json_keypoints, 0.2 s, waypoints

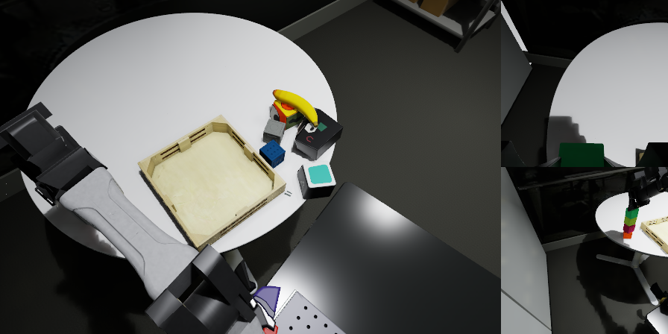R 640 12 200, 79 2 -62, 2 -100 -1, 44. Camera 160 12 767, 33 -39 -86, -75 -66 1
{"arm": {"points": [545.6, 9.8, 274.4, 639.3, 43.8, 200.3, 640.3, -20.4, 199.9]}}

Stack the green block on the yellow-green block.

{"arm": {"points": [548.4, 9.4, 266.9, 641.0, 58.0, 191.7, 642.5, -36.0, 191.5]}}
